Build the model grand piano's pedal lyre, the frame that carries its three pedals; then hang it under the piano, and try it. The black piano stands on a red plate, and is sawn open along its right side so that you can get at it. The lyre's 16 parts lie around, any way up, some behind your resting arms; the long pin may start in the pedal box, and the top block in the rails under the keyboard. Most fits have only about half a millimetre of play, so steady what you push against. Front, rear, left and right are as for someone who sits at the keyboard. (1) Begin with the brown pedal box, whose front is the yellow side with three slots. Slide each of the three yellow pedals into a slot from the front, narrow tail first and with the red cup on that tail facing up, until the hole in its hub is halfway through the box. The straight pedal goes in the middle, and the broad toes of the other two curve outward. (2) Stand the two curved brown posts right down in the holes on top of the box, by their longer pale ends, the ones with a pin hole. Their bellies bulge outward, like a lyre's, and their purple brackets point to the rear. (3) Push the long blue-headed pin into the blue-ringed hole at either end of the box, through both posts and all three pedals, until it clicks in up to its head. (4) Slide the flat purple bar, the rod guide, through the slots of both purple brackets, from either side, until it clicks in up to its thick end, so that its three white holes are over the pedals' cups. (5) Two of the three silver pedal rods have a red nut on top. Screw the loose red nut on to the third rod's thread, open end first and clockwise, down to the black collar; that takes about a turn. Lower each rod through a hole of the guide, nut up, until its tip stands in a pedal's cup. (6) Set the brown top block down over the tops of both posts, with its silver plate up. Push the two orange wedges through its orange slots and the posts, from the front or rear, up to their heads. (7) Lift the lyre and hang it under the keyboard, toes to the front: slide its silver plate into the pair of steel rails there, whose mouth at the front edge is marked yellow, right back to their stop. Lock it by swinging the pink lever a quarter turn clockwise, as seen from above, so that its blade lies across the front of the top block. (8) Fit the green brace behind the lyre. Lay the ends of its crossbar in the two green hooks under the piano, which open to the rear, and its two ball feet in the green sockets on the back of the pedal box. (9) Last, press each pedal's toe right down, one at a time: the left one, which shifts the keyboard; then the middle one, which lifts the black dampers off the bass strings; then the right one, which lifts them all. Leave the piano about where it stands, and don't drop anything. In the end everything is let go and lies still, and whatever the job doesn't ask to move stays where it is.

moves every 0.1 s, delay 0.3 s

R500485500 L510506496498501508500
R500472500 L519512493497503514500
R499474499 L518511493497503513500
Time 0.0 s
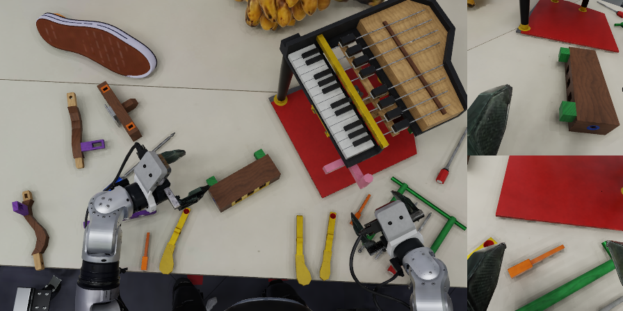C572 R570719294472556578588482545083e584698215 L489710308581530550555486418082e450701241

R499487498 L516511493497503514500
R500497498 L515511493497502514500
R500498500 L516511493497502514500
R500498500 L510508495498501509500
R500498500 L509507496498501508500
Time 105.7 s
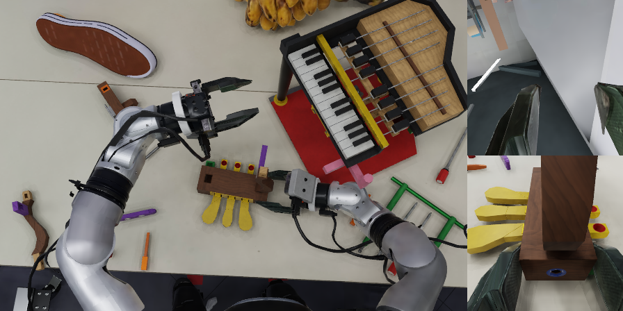C572 R516728302407533517518499598050e575684262 L513653322595484528470487595041e456658266

L472465516500487481500
L469465515500486481500
L466468514500487481500
L464470513500487480500
L462473512499487481500
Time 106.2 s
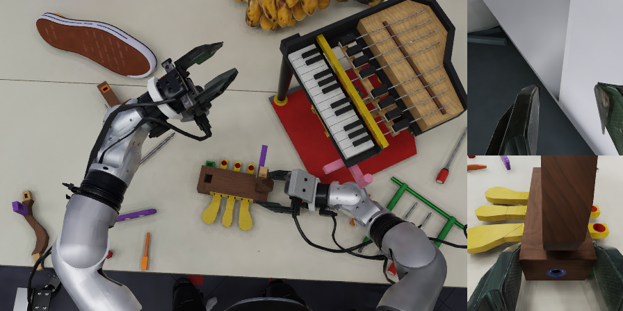C572 R516728302407533517518499598050e575684262 L503640329581461544451497587041e454659265

L461474510499487482500
L473483506499491487500
L474486506499492487500
L469485506499491486500
L473487505499492489500
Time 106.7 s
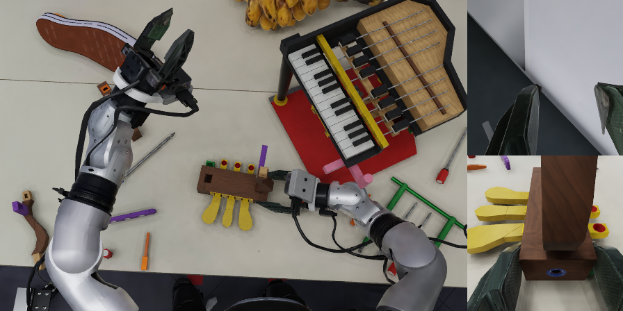C572 R516728302407533517518499598050e575684262 L487628335557443559436514575041e453658263

L469487504499491488500
L466488505498490486500
L471489503499492488500
L469491503498492488500
L464491502498490486500
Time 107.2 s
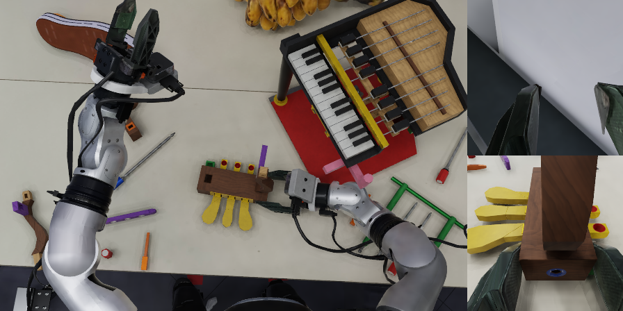C572 R516728302407533517518499598050e575684262 L474622338535435568429529565041e451658263

L470494502498492488500
L469495501498492488500
L465495501497491486500
L470496500498492489500
L469498498498492488500
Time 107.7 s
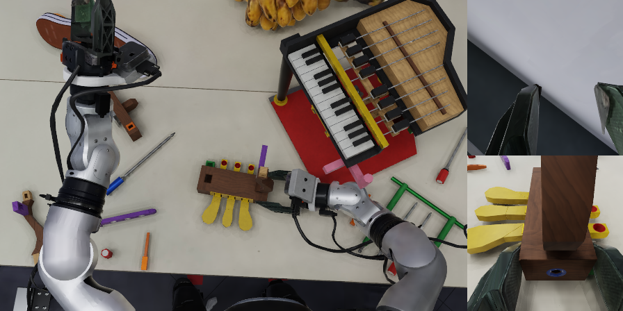C572 R516728302407533517518499598050e575684262 L462618339516433573429543555041e450658262

L464498497498491486500
L471499498498493488500
L471501497498493488500
L465502495497491486500
L471502496498492489500
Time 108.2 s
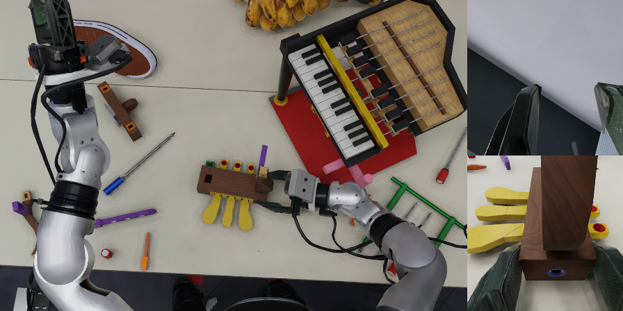C572 R516728302407533518518499598050e575684262 L447617339493435576432559544041e449657261

L471505496497493488500e498504499
L466506494497492486500
L476504495498494490500
L475503492498493489500
L468508491497491486500
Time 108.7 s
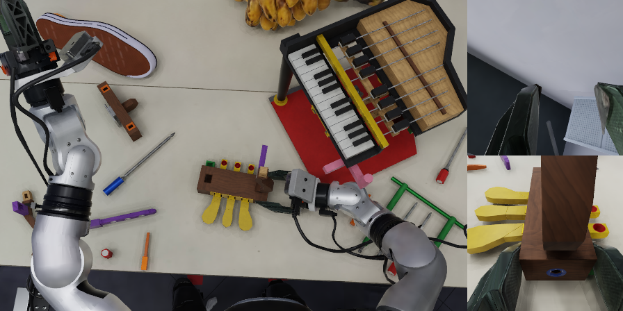C572 R516728302407533518518499598050e575684262 L432619338471442576441574533041e448657260

L476507493498494489500
L475509492498494488500
L471511489497493486500
L477510492497494489500
L477512490497494488500
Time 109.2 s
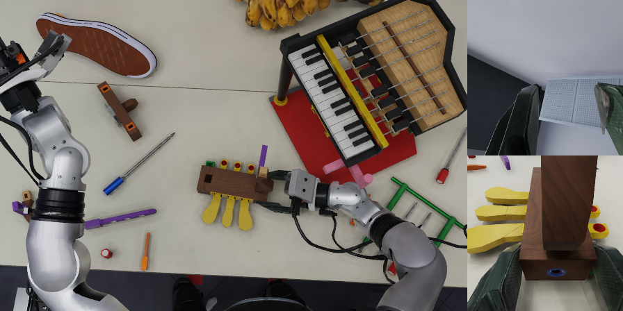C572 R516728302407533518518499598050e575684262 L419622335451453574454586524041e447657259

L474515488497492486500
L481511491498494489500
L481514490498494488500
L478517487498494486500
L484513490498496489500
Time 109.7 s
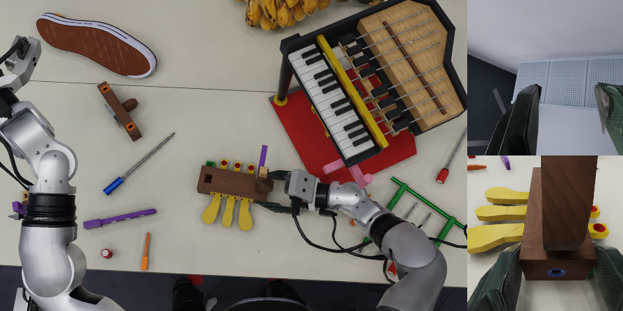C572 R516728302407533518518499598050e575684262 L407627330435468569470594516041e446657257

L483517488497495488500
L481522486497494485500
L478527482497492482500
L479530481497492481500
L480532480496492481500
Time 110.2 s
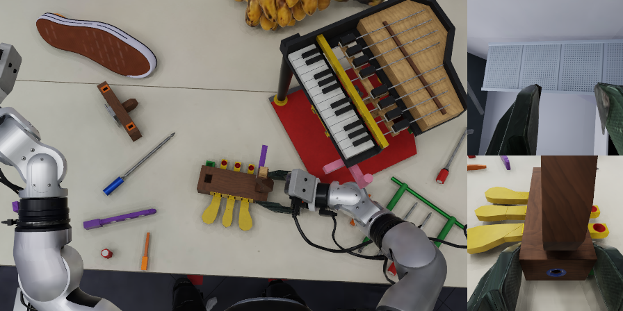C572 R516728302407533518518499598050e575684262 L397635324423487563491599511041e445657256

L482532479497493480500
L486533480497494480500
L488535480498494480500
L492536481498494480500
L495536482498494480500
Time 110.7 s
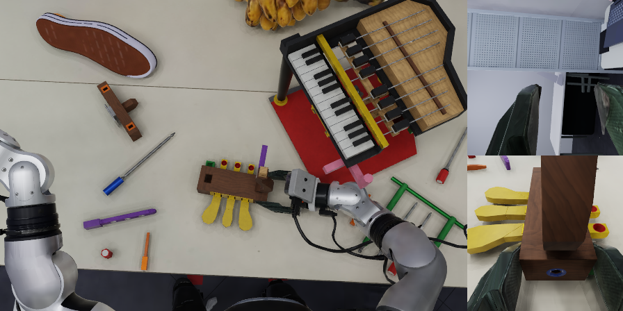C572 R516728302407533518518499598050e575684262 L388649315416515552522597508041e443657254

L497536482499495480500
L498537481499495480500
L501537481500495480500
L504537483500496480500
L507537484501497479500
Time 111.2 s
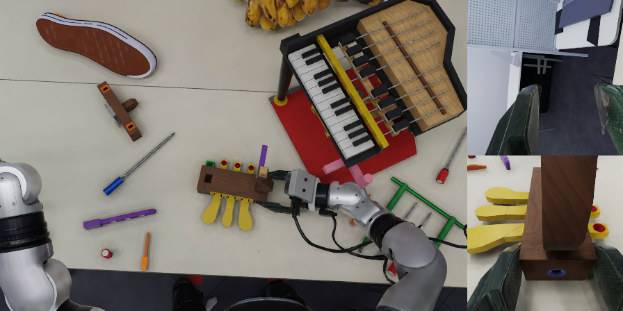C572 R516728302407533518518499598050e575684262 L384665305421543544552585511041e441658251

L508537485502497479500
L511537487503497479500
L513536488503497479500
L514535489504497480500
L515534490504498480500
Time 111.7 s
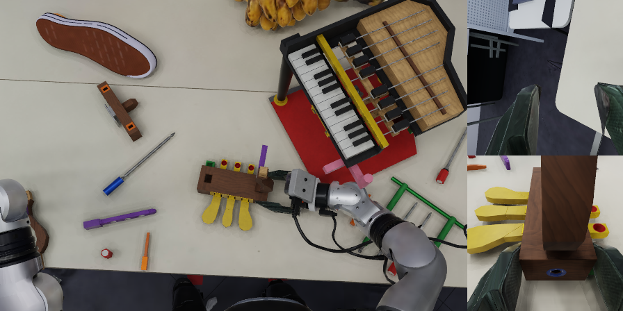C572 R516728302407533518518499598050e575684262 L387683298437567539576562517041e438660246

L517534492505498480500
L518532494507499480500
L518531495507499481500
L516524498508499483500e496513489
L513517501507500487500e497512492
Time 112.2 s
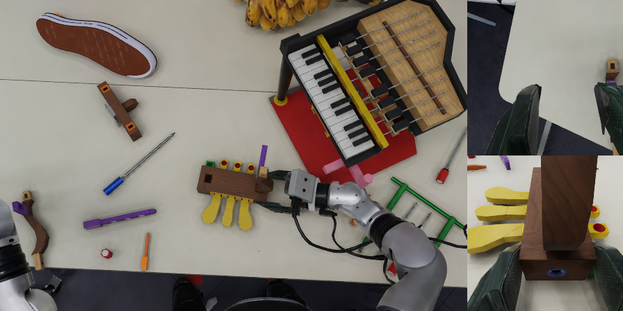C572 R516728302407533518518499598050e575684262 L393700292457582539590536523041e436663241

L508513500506499491500
L505508500505500494500
L506509501504501495500
L504507501503501496500
L503507500502500497500
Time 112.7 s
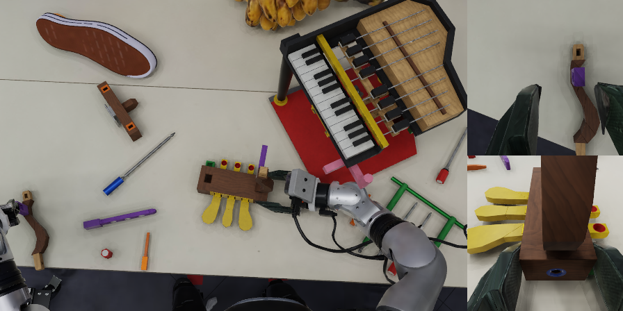C572 R516728302407533518518499598050e575684262 L399712290477586544595512528041e435668237

L502506499501500498500
L501507498501500498500
L501506498
L501506498501501499500
L500503499
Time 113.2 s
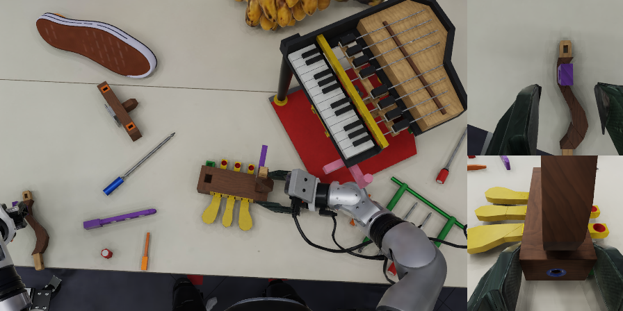C572 R516728302407533518518499598050e575684262 L402716290484586548596502529041e434670236

hold
L498500499
L498500498
L498500498
L499500498
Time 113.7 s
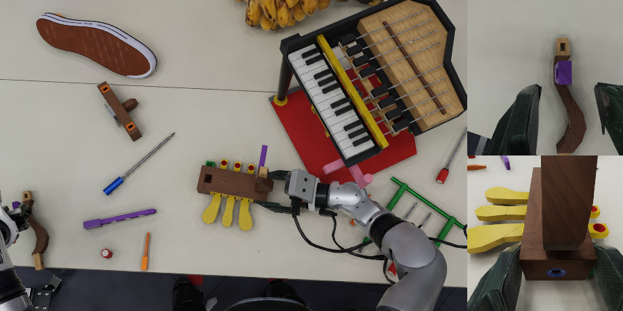C572 R516728302407533518518499598050e575684262 L402717290486586550596499529041e434671235

L498499499
L498499499
L498499499
hold
hold
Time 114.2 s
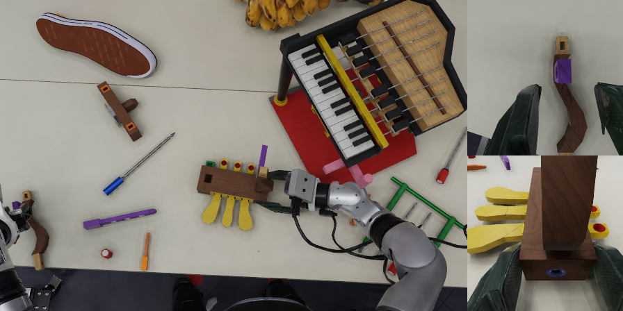C572 R516728302407533518518499598050e575684262 L402718290486586549596500528041e434671235

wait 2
L500508504
L499514506500499499500
L498518506
L497517503
L498512501
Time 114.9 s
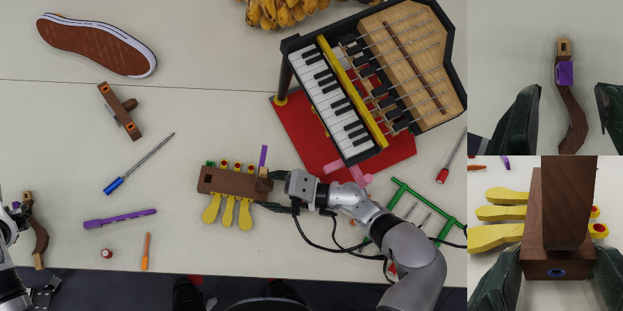C572 R516728302407533518518499598050e575684262 L402718290485586550596500528041e434672235

L499510501
L500510501
L501511503
L500510503
L500510503
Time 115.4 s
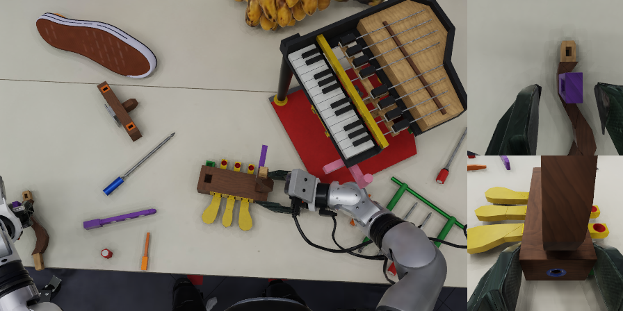C572 R516728302407533518518499598050e575684262 L401723292485586549596500529041e435675238

L500510502
L501507501
L501505500
L502503501499500500460
L502503501499500500460
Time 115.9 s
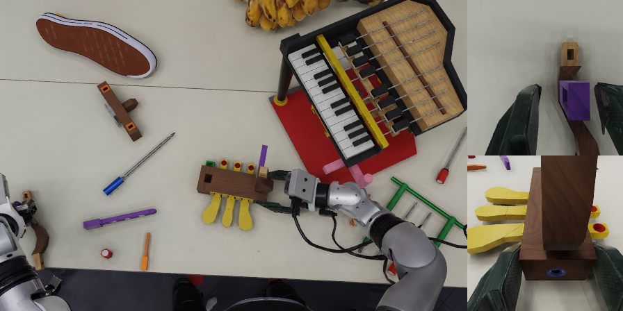C572 R516728302407533518518499598050e575684262 L401727293485586549596500529041e436676241

L502503501499500500474
L502503500499501500491
L502503500499501499491
L502503500499501499491
L501503499
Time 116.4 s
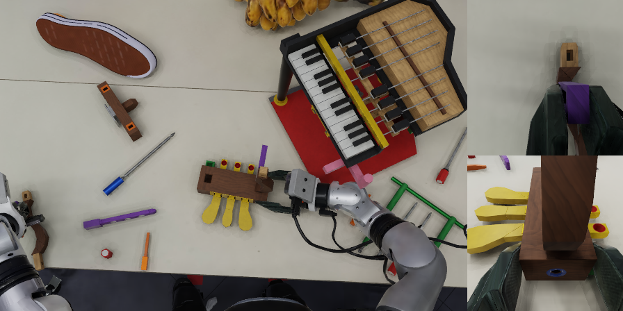C572 R516728302407533518518499598050e575684262 L401727293485586549596500529010e437677241

L501502499
L501502499
L501502499
L501502499
L501502499
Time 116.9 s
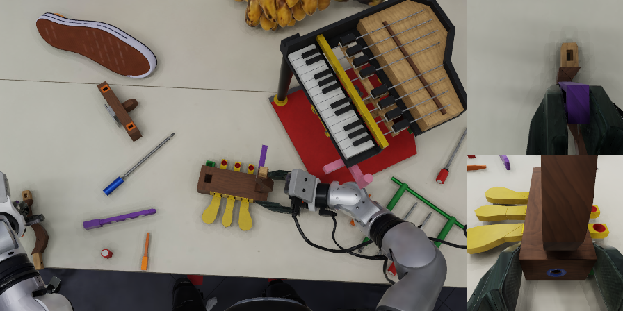C572 R516728302407533518518499598050e575684262 L401727294485586549596501529010e437676241

L501502499
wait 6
R500500500500500500516
R500500500500500500516
R500499500500500500513
R501499502
R501499502
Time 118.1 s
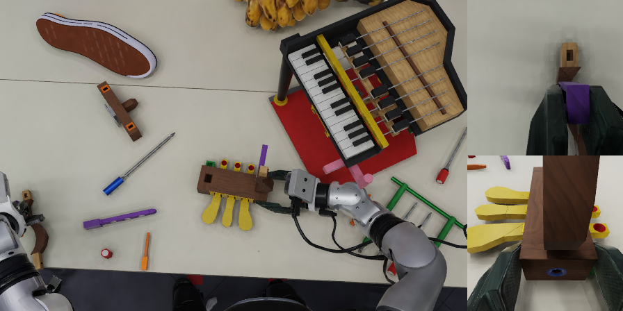C572 R516728302407533517518499598057e575684262 L401727294485586549596501529010e437676241

R501499502
R501499502
R501499502
hold
R510495500 L500486499
R519492498 L499471500
